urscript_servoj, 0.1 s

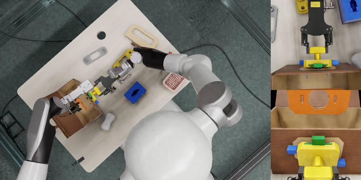R joints 30 18 -66 -43 36 -34 49, 373 61 73, 8 98 -17, 100 -8 0, 48. L joints -81 51 97 -101 -17 42 -63, 382 169 205, -1 -19 -98, -100 8 0, 14. Camera 182 -22 1421, 5 -4 -100, -67 -74 0
servoj([0.5298, 0.3065, -1.1500, -0.7426, 0.6288, -0.5919, 0.8543]) # right
rq_move(79) # right
servoj([-1.4076, 0.8863, 1.6846, -1.7704, -0.2923, 0.7327, -1.0920]) # left
rq_move(205) # left

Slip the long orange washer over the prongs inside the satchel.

servoj([0.5330, 0.3796, -1.1704, -0.8961, 0.5815, -0.4714, 0.7731]) # right
rq_move(244) # right
rq_move(255) # left
